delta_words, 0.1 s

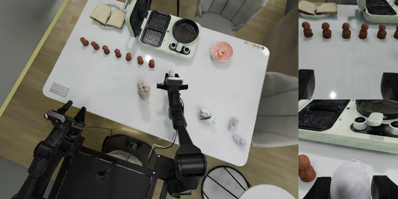R 119 805 301, -1 38 93, 100 5 -1, 32. L -338 743 127, 35 31 88, 93 0 -37, 55. Camera 944, 0 98 21, 100 0 0

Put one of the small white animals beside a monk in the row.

R left 16 down 23 away 65 tipaway 1 ccw 3 tipright 2 close 32 L right 0 open 1
